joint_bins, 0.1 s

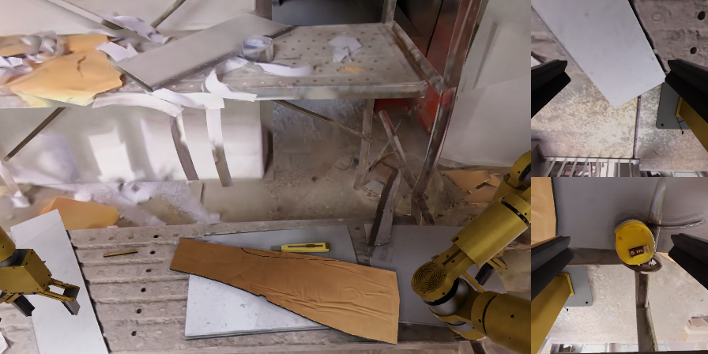R joints -43 96 143 -113 -56 130 -65, 415 -457 112, -5 2 -100, -1 -100 -2, 91. L joints 33 48 -63 -113 -77 136 -67, 353 502 133, 0 2 -100, 1 -100 -2, 91. Camera -43 3 935, 72 0 -69, -1 -100 -2

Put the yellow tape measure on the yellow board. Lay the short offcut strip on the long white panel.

126 127 137 139 128 121 128 255 124 123 140 136 131 113 153 229
